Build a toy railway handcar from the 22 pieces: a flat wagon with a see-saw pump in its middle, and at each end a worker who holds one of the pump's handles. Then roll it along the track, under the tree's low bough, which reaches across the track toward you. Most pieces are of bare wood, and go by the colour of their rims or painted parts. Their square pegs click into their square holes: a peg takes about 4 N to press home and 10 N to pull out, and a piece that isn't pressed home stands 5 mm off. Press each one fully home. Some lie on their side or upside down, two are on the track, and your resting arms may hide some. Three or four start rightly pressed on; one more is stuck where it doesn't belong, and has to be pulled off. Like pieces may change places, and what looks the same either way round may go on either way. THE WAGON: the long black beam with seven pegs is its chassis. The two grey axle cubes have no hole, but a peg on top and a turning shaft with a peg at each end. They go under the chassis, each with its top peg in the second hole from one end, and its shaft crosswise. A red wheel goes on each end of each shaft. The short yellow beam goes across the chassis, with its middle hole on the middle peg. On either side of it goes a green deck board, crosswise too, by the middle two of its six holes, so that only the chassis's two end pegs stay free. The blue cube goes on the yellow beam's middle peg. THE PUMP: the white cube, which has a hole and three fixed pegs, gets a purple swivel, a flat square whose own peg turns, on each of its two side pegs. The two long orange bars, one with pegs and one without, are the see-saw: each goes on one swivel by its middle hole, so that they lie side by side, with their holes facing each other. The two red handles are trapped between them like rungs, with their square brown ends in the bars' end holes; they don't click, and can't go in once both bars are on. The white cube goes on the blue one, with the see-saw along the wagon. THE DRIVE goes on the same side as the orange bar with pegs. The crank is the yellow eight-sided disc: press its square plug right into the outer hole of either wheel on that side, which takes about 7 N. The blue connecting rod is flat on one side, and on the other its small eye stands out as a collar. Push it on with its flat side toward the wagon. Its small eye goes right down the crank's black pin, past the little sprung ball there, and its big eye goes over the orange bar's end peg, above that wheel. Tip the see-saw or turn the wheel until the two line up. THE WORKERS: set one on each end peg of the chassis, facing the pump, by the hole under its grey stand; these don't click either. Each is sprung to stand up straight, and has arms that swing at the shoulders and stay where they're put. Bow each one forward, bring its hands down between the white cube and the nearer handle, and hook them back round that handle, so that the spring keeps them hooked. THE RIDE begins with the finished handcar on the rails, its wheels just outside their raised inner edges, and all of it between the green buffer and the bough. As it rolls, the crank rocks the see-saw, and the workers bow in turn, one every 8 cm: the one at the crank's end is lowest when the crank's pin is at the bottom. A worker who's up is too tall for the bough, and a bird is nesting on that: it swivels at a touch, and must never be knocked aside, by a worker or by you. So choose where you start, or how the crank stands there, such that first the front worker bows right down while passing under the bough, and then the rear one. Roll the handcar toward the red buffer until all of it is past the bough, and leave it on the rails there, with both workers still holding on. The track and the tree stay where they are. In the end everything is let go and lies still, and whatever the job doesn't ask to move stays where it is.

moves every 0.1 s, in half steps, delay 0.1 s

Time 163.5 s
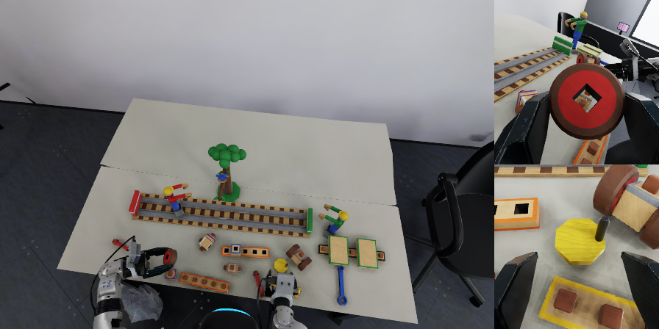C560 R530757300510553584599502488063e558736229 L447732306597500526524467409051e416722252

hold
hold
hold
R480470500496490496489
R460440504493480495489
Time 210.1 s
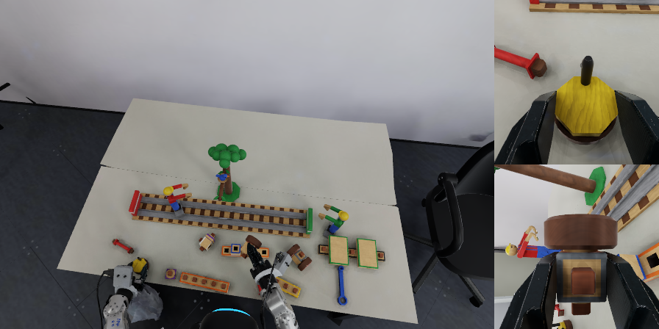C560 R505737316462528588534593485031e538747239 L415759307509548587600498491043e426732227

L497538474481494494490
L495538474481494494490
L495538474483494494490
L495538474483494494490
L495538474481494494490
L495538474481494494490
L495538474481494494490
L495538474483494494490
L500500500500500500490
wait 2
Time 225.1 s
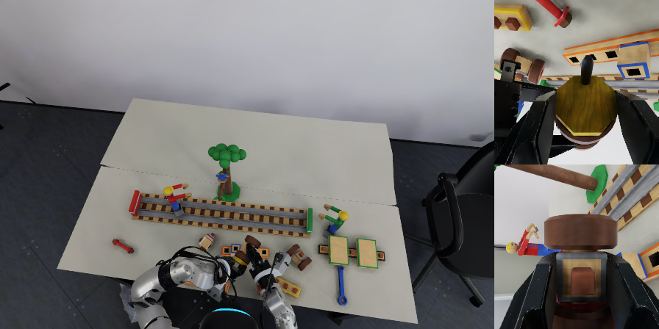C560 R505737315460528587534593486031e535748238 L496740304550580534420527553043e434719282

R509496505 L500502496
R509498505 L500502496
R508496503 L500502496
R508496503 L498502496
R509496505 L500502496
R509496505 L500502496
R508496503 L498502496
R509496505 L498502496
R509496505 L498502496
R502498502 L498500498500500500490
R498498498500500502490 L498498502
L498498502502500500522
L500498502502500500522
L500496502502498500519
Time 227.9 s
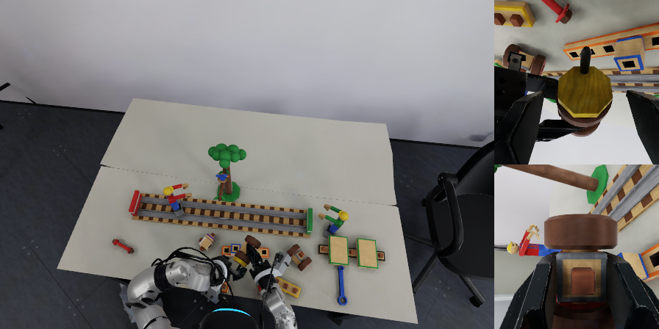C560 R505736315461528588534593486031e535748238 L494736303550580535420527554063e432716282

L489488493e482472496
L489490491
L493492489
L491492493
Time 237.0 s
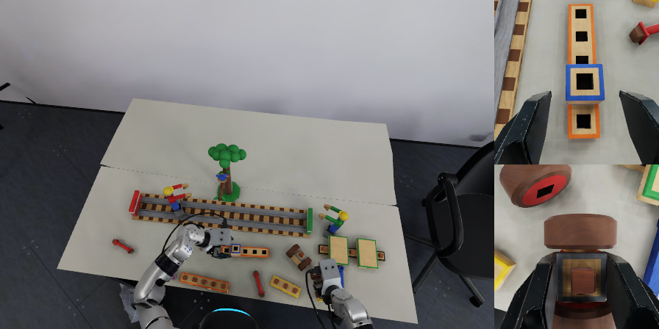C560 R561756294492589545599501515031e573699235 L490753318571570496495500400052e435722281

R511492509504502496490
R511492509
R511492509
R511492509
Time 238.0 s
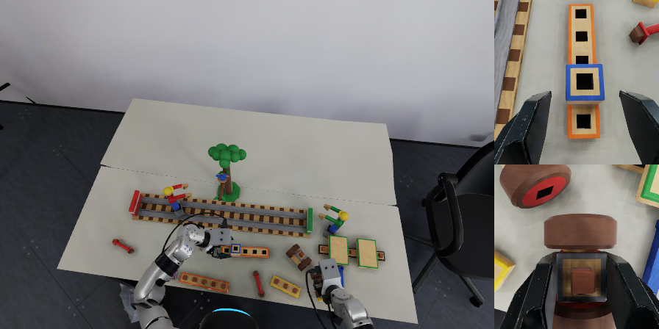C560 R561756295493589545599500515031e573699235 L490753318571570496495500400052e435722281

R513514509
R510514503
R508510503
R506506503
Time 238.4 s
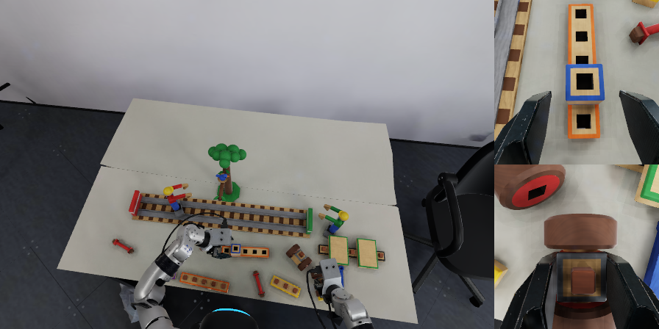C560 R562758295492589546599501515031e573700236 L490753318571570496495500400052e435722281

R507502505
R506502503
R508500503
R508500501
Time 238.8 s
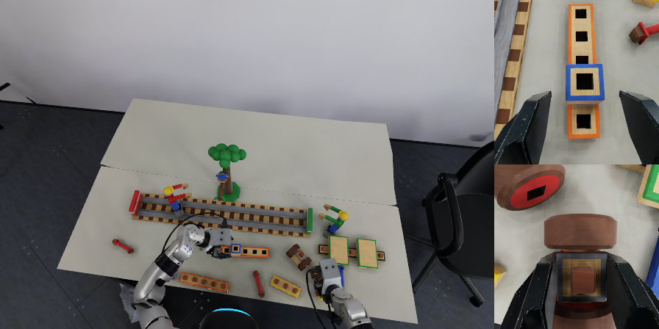C560 R562758296492588547599501515031e573700236 L490753318571570496495500400052e435722281

R508500501500502500522
R506498501500502500522
R506498501500502500519
R506498501
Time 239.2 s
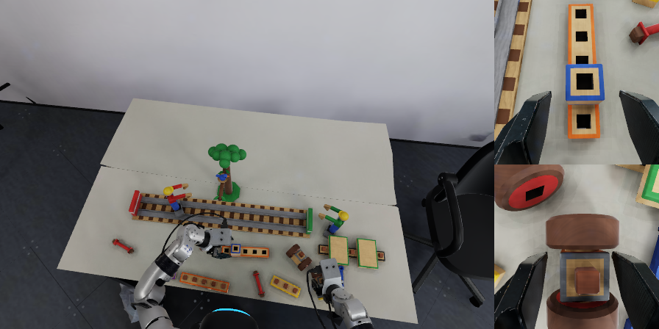C560 R562759296492588546599501515051e573700236 L490753318571570496495500400052e435722281

R506498501
R506498501
R507482493
R509466487
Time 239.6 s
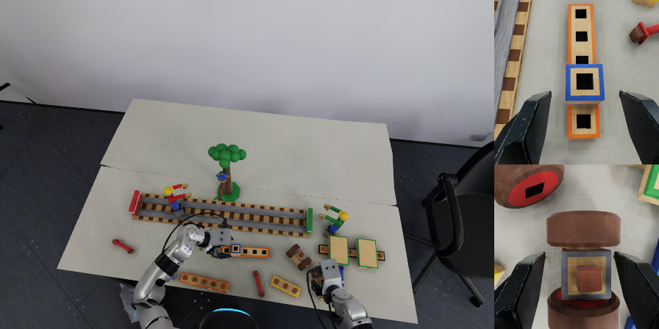C560 R563759294492589545599501514052e573700234 L490753318571570496495500400052e435722281

R507448487
R504436498508500499500
R504454502508500499500
R505472506
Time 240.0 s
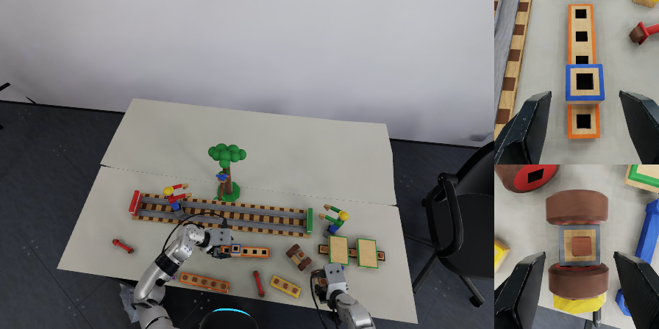C560 R563753291493589545599501514052e572698231 L490753318571570496495500400052e435722281

R503488506
R504494504
R504496502
R506496501
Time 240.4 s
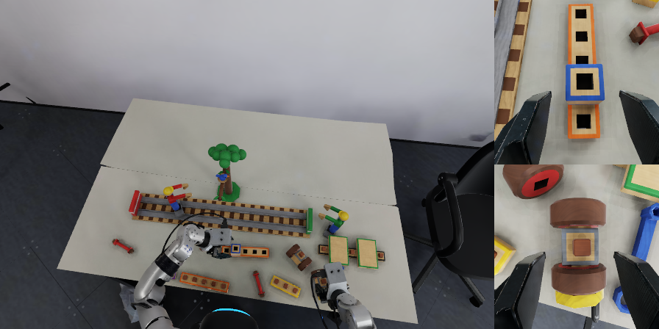C560 R563751292492588547599501515052e572699230 L490753318571570496495500400052e435722281

R506496503
R506496501
R506496501
R506496501
R506498501
R506498501
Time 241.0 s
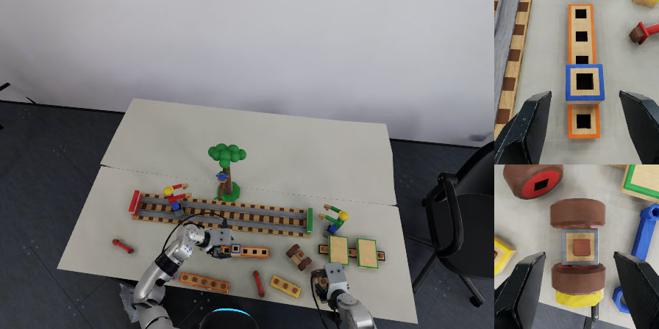C560 R563751292493588547599500515052e572698230 L490753318571570496495500400052e435722281

R504498502
R504498502
R497474508500488498507 L492496499501488494500
R491452515502476498507 L483492496505474487500
R483440530502466498500 L465484489506464483500
R478440540504464498500 L454472484508464483500
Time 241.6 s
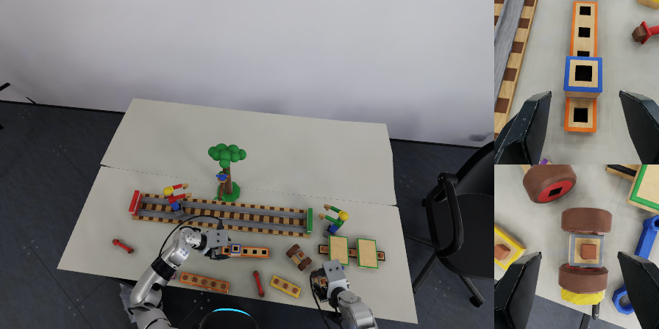C560 R561747293487588545597502524058e572696232 L487753317574568503504500400052e432723277

R471454549504464498500 L442462482508464483500
R467470551504466500500 L438458480508464483500
R479486534502478500500 L459466488507476487500
R477506536504480502500 L457464488509476487500
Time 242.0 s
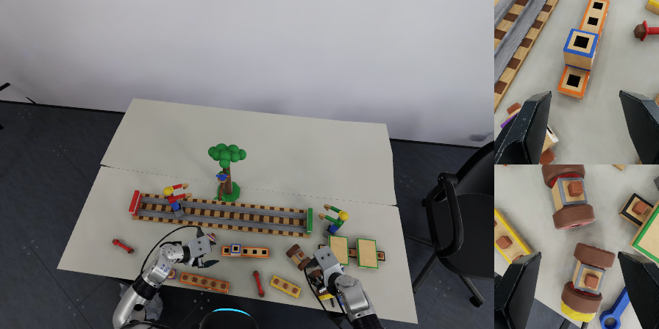C560 R555739300479588542589500545058e570687241 L477749313576561521526501403052e423725265

R472522541504478504500 L444466485509474487500
R476518541504480502500 L448474485505476489500
R476526543507484505500 L451464489509478489500
R478540542507488505500 L444466485509474487500
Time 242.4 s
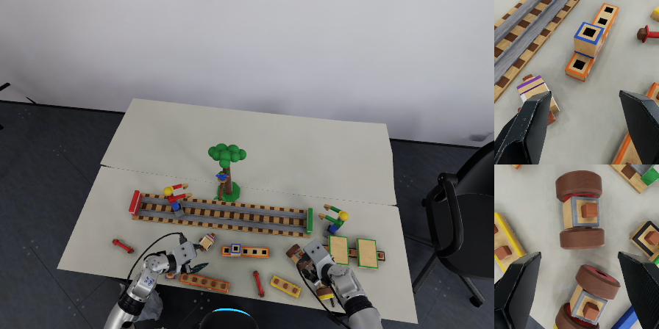C560 R551744305474589537582500557058e566682250 L469745310576555534540501408052e418724254

R478540540506488503500 L444474483507476489500
R486504540514494503500 L449468489509476491500
R492476537516496498500 L453472489507478491500
R500480522510498497500 L452478487505478491500
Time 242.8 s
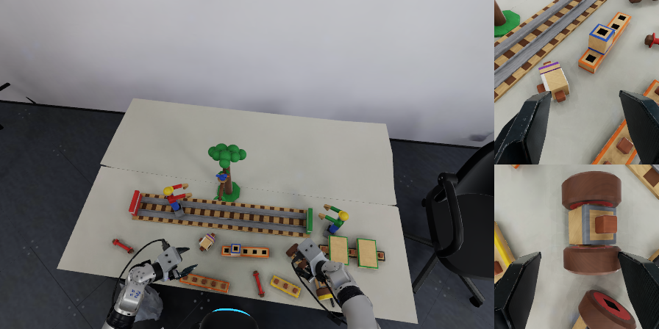C560 R547752308469588535578503562058e565685256 L459741308573549547553502415052e417724245

R505490512506500497500 L463482490503484494500
R507492511 L471486491503486494500
R507492511 L475492488501488494500
R507492511 L477496488499488494500
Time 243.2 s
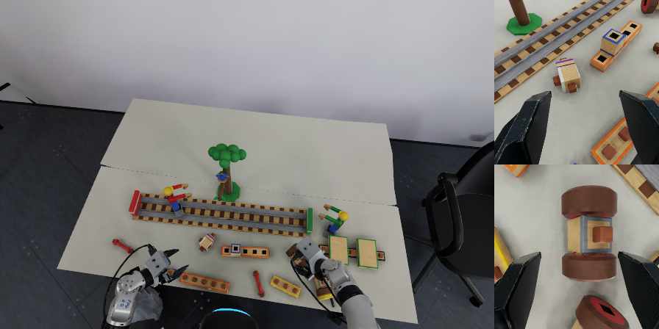C560 R547751309469588536578502563058e565685256 L453737306570544556562502421052e417724239

R507494509e507508493 L479496490500490496500
R507494509e507510493 L481498492500490496500
R505488512 L483500490498490496500
R508484515508502499500 L483502490498490496500
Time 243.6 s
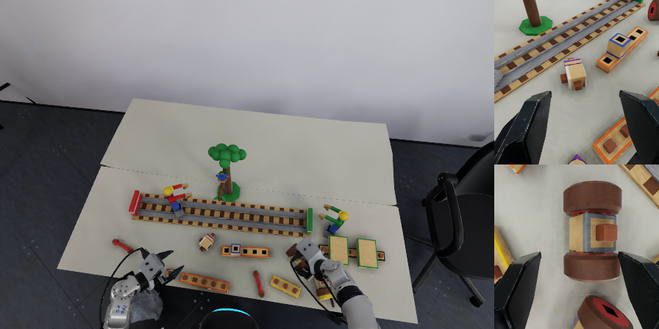C560 R546751309469588536577502563058e566687256 L450735305568541561567501425052e418725235

R509490509506504499500 L485502491498492498500
R509492507 L491506493498494498500
R509492509 L495508494
R507492509 L497510494
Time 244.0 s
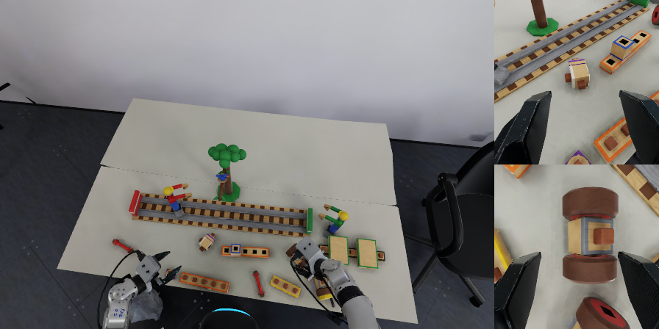C560 R546751309468588536577502563058e566687256 L449735305566540563569501427052e419725234

R509492509 L497510494
R509492509 L497510494
R509492509 L497510494
R509492509 L497510494
R509492509 L497506494
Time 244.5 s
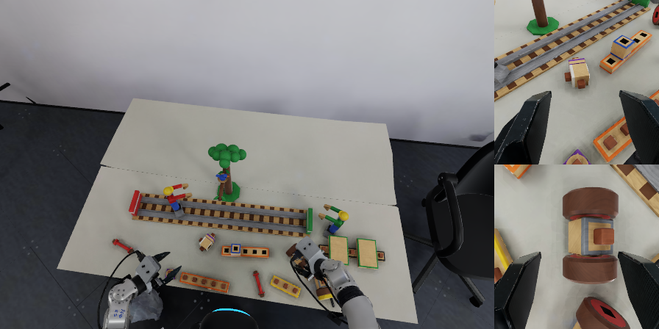C560 R546751309469588536578502563058e566687256 L448735305566540564569501428052e419725233

R505492508 L498506496
R505494506 L498506496
R502496504 L498506496
L498506496
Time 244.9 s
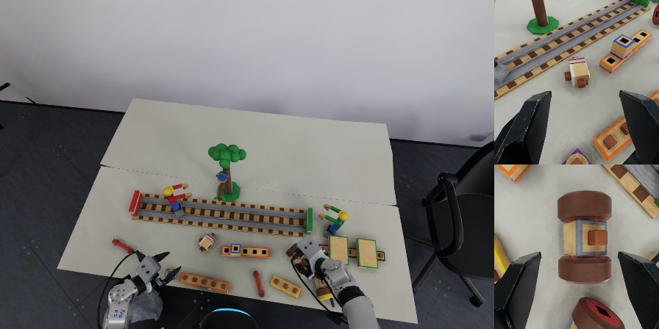C560 R547750310469587538578501562058e566686256 L448735305566540564569501428052e419725233

L498506496
L498506496
L498506496
L498504498
hold
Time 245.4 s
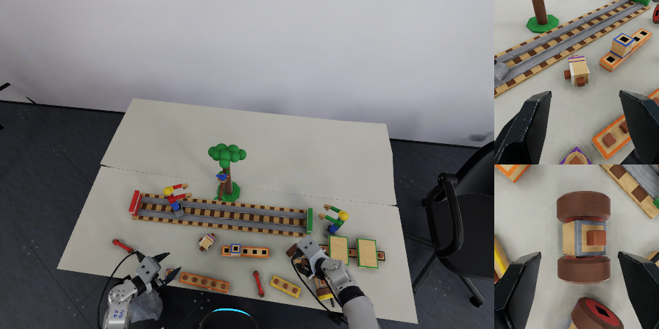C560 R547750310469587538578500562058e566687256 L448736304566541563569500428052e419725233

hold
R499512508500498500500
R498522516
R498522516
R492496523508496499500
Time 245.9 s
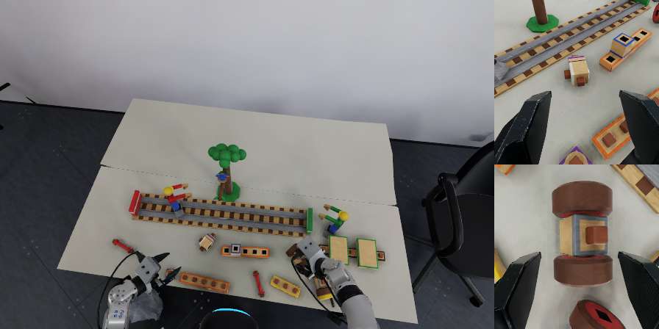C560 R548756309470589535579503561058e566689257 L448736304566541563569500428052e419725233

R488478525512494499500
R491490511504496500500
R494500501
R496502498
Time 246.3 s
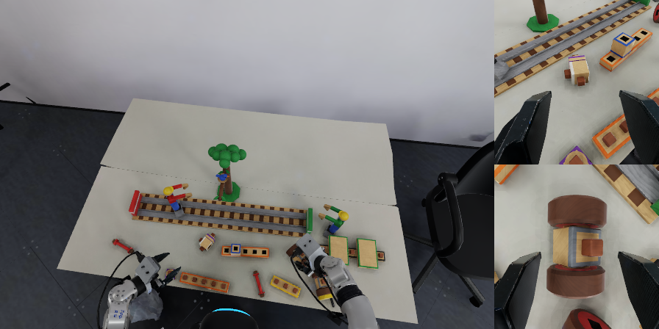C560 R547753313470587539578499562058e567692256 L448736304566541564570500428052e419725233

R494500501
R494500499
R494500499
R494502499
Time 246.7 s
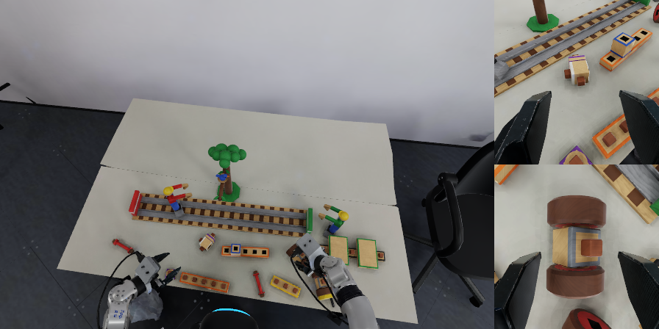C560 R547753313470587539578499562058e567693256 L448736304566541564570500428052e419725233

R496504498
R496504496
R496504498
R494502499
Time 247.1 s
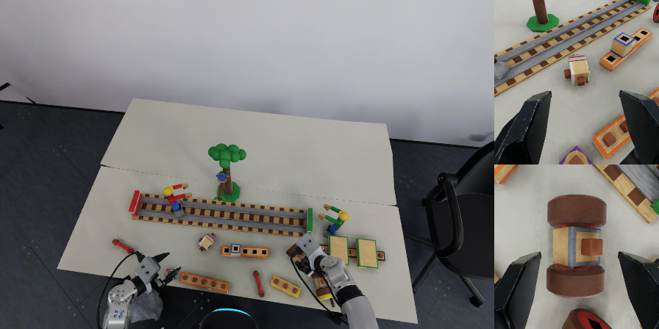C560 R547753313470587539578499562058e567693256 L448736304566541563570500428052e419725233

R494502499
R496502498
Re500500500
R502500498500498498500e500498498
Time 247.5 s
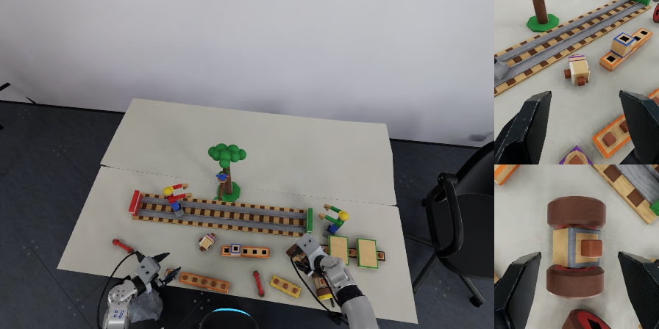C560 R547753313470587539578499562058e567693256 L448736304566541563570500428052e419725233

R512494497499498494500e502494496
R522488494499498490500e501488492
R535484491499500486500e503484488
R543482486498502484500e502482484
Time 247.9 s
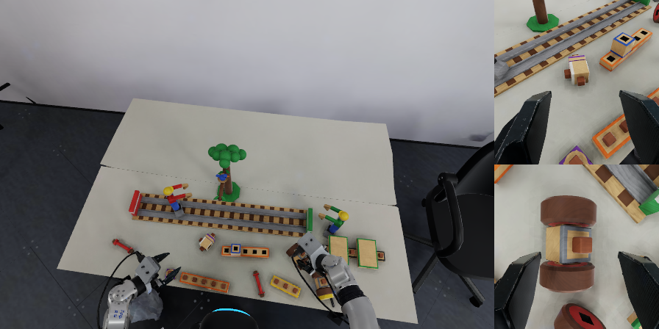C560 R550750314473587540578495563058e567691255 L448736304566541563570500428052e419725233

R551480483498504482500e504480482
R556480478496506480500e504480478
R560480474496508480500e506482475
R565480470494510480500e505484471
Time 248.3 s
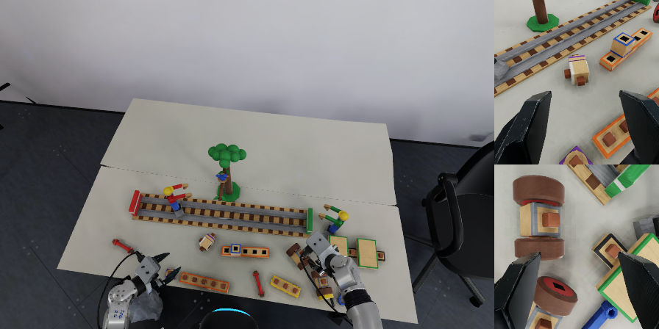C560 R559743312486589543579484559058e568687251 L448736304566541563570500428052e419725233

R567478465494512482500e507488467
R567480461494514484500e507492465
R562484460495516486500e508498463
R556488458495516490500e509502465
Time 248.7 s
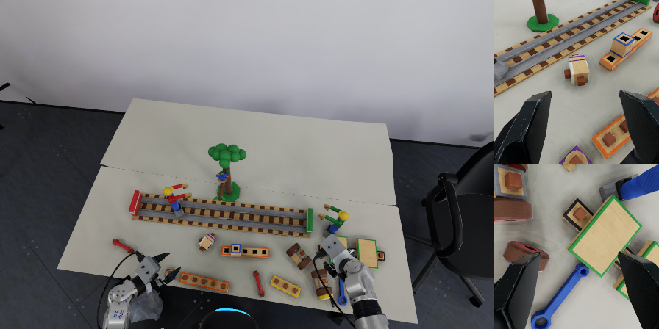C560 R571737308498589545582476552058e569686245 L448736304566541563570500428052e419725233

R548494459495516494500e509508467
R541496464498514498500e509516467
R527500469498512502500e509524473
R517514468495512507500e512534477
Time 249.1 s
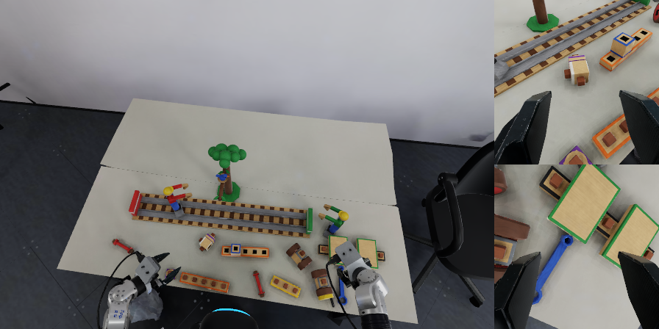C560 R579733303503587548587474542058e571688239 L448736304566541563570500428052e419725233

R510538461487512511500e512544483
R502560458481508512500e511546491
R491560467481504512500e508542497
R475546486487498513500e507540505
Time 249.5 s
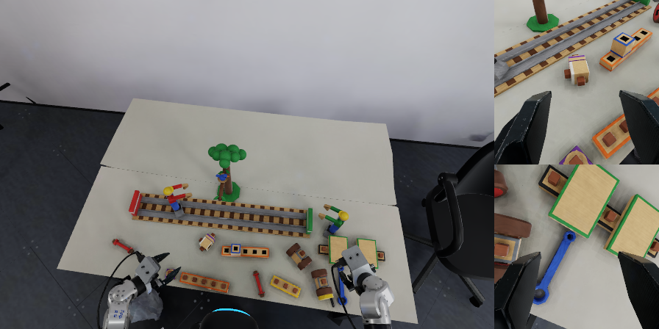C560 R579736300498588548591481537058e572695236 L448736304566541563570500428052e419725233

R464540498489494513500e503540514
R456540502489490513500e502540520
R450536507489488511500e501536526
R445530511491484509500e499532530
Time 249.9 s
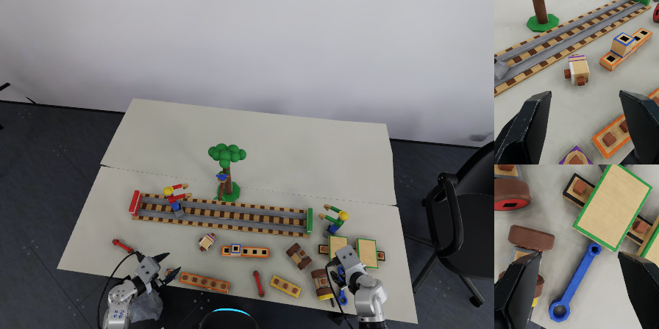C560 R572741302487587547591492540058e573703239 L448736304566541563570500428052e419725233

R443524514491482507500e497528532
R441520514493482507500e495524535
R443514516492482503500e494520537
R445510513494480501500e493514535
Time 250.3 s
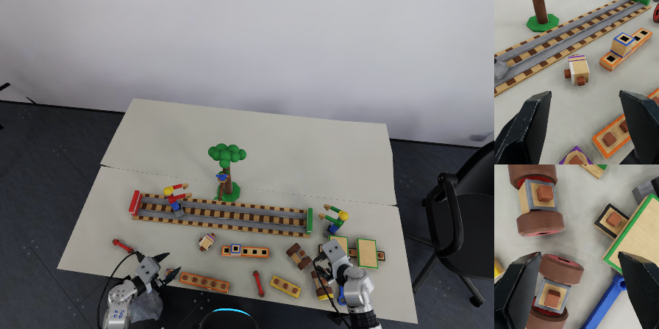C560 R561744307476586544587499549058e573708245 L448736304566541563570500428052e419725233

R451506513496480498500e493510533
R457506508496482498500e493508529
R463502508496484498500e493504527
R470502505498488496500e494502521
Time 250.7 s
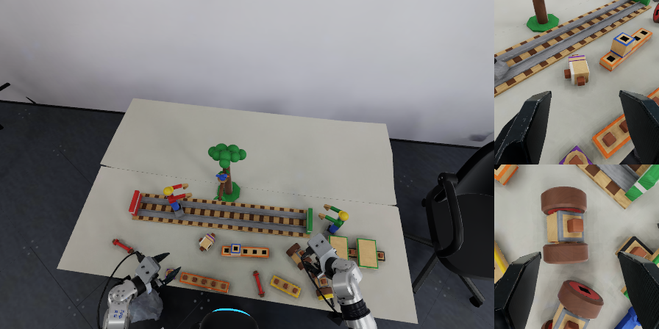C560 R551744311469586540581501559058e571711252 L448736304566541563570500428052e419725233

R478502502498490496500e495500515
R488502499498494496500e497500508
Re498498504
hold
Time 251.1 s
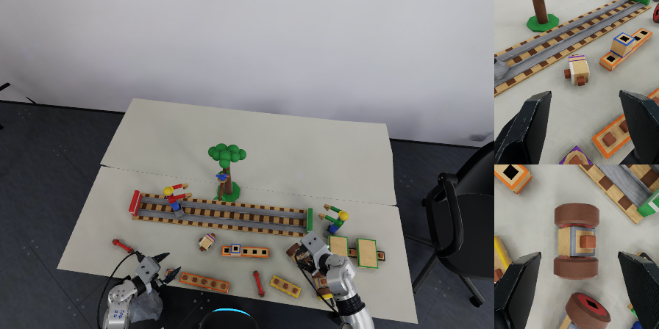C560 R548744312468586539578502562058e570712254 L448736304566541563570500428052e419725233

hold
hold
hold
hold
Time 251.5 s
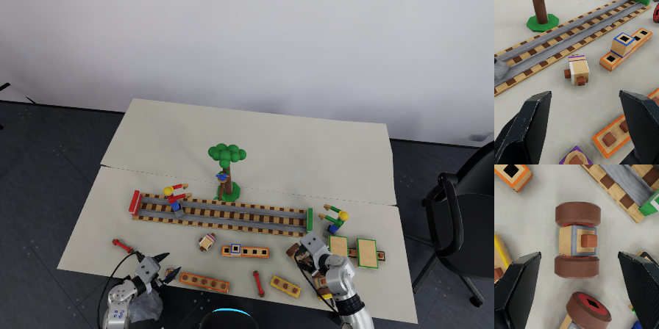C560 R548744311468587538578501563058e570712255 L448736304566541563570500428052e419725233

hold
hold
R498516502
R497536506500502498500
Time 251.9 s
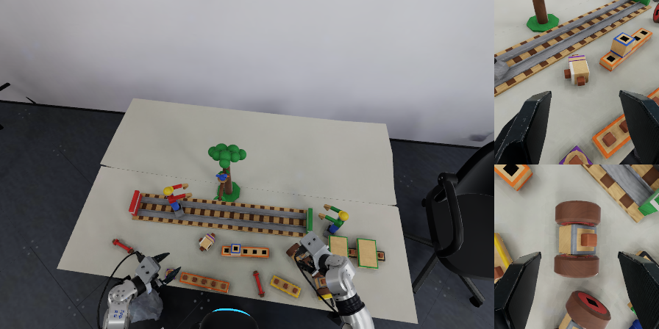C560 R548744311468587538578501563058e570712254 L448736304566541563570500428052e419725233

R493548509502504500500
R495546509
R497534506
R497526508
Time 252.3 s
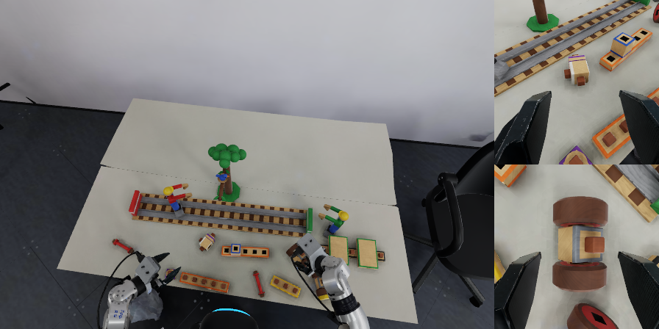C560 R547752312469587539579501561058e569716255 L448736304566541563570500428052e419725233

R493524507
R493522509
R495520507
R495514507
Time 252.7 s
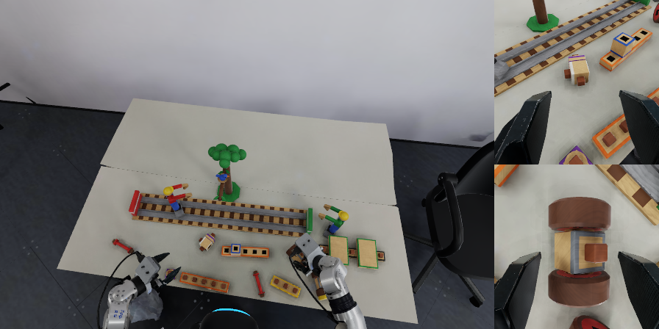C560 R546755313469587539579501561058e568718255 L448736304566541563570500428052e419725233

R495514507
R493516507
R493512507
R494506505
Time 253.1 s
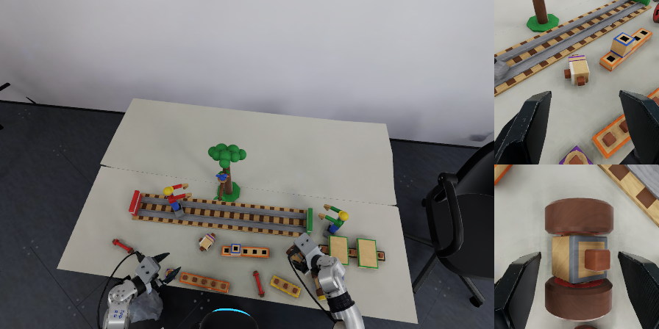C560 R546757314470587538579501561058e567719256 L448736304566541563570500428052e419725233

R496502504
R496502502
R496502502
R496502502
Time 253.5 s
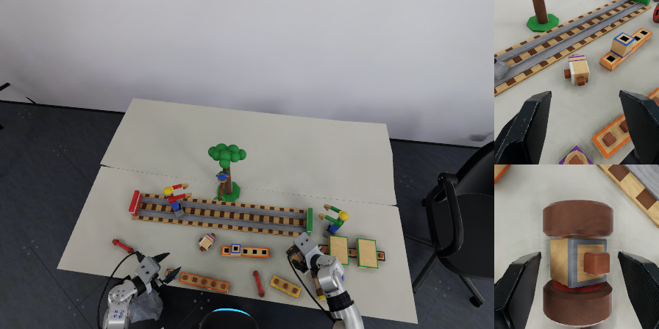C560 R546758315470587539579500561058e567720256 L448736304566541563570500428052e419725233

R496502500
R496502500
R496502500
R494502501
R496502500
R496502500
R496502500
R496502500
R496502500500500500460
R496502500500500500460
R498502500500500500460
R498502500498500500463
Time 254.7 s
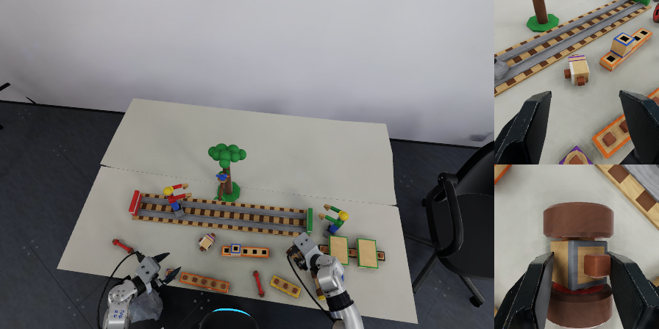C560 R546758315470587539579500561038e567720256 L448736304566541563570500428052e419725233

R498502498498500500463
R498502498498500500463
hold
hold
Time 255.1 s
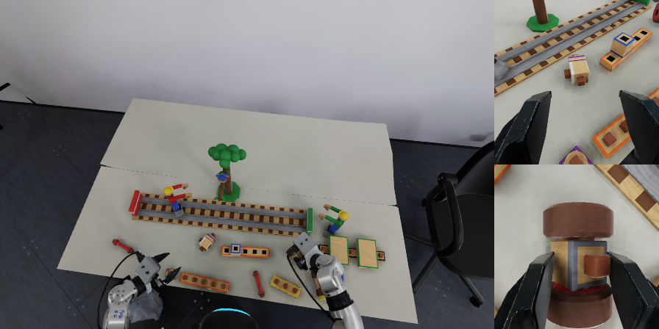C560 R546758315470587539579500561038e567720256 L448736304566541563570500428052e419725233

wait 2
R498502498507498491490
R498502498516494480490
R498500498524492474490
R498500500525492471490
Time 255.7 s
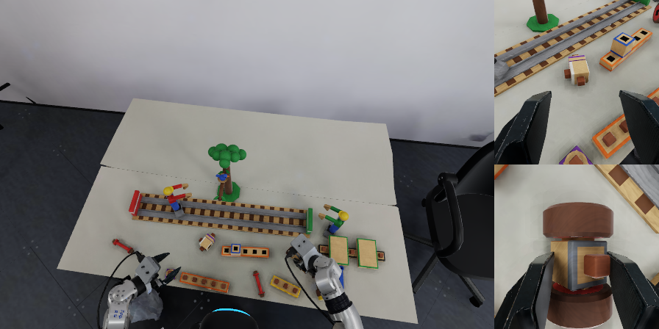C560 R545757315475587543577491563038e567720255 L448736304566541563570500428052e419725233

R502500502525492469490
R504502502527492469490
R504502500527492469490
R504502500527492469490
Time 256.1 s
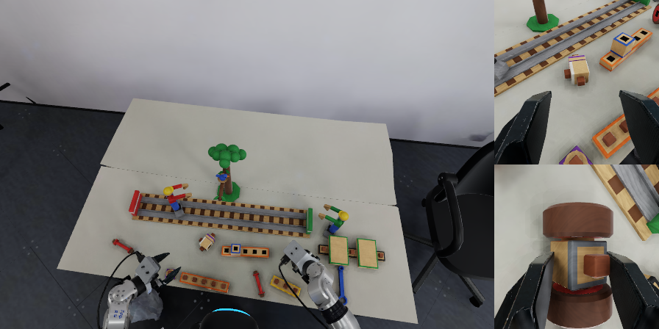C560 R544757314487582556569467564038e567723251 L448736304566541563570500428052e419725233

R506502499527494471490
R504504500527492471490
R506502499518496480490
R506504499507498489490
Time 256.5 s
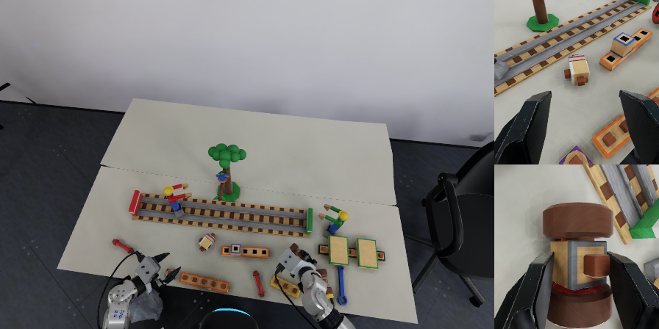C560 R544757314495574567560449561038e567724248 L448736304566541563570500428052e419725233

R506504497
R504504498
R504504498
R504504498
R504504498
R504504498
R504504498
R504504498
R504504498
